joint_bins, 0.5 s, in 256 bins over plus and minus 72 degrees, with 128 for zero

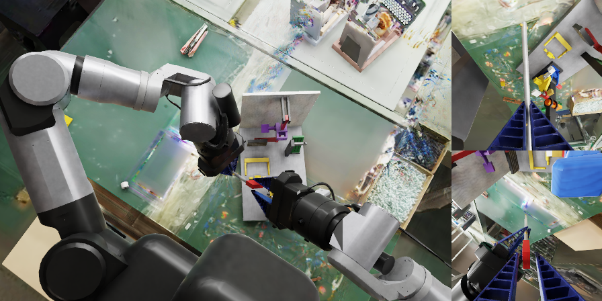R joints -64 -61 46 -135 100 -55 -128, 285 46 317, 16 67 -72, -79 -35 -50, 27. L joints 72 141 79 -121 116 54 -41, 297 122 247, -6 -27 -96, 97 -23 0, 8. Camera 118 25 1130, 24 15 -96, 53 -85 0

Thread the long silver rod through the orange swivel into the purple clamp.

128 130 130 128 131 128 130 0 128 128 128 128 128 128 128 0
